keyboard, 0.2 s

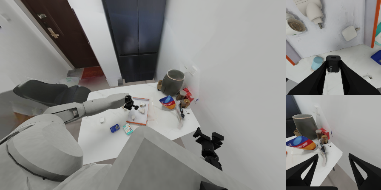R 444 595 111, 49 34 80, 86 -2 -51, 89. L -132 812 396, 0 100 1, -42 0 -91, 36. Base. Head 31 55. Camera 909, 1 81 58, 100 -2 0

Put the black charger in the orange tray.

L> d36 f12 w11 q4 x6 B 0 0 0.1
